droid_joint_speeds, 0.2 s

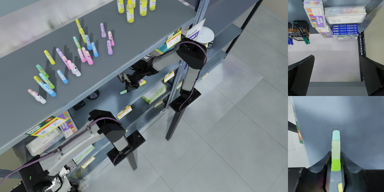R joints 32 91 41 2 -32 -35, 266 20 46, 20 74 -64, 97 -22 5, 16. L joints 90 91 89 -87 29 -90, 112 506 231, 48 1 -87, 0 100 2, 87. Camera -228 296 967, 37 -31 -87, -64 -77 0

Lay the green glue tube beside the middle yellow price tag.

[0.02, 0.06, -0.04, 0.09, 0.02, 0.03, 1.00, 0.00, 0.00, 0.00, 0.00, 0.00, 0.00, 0.00]
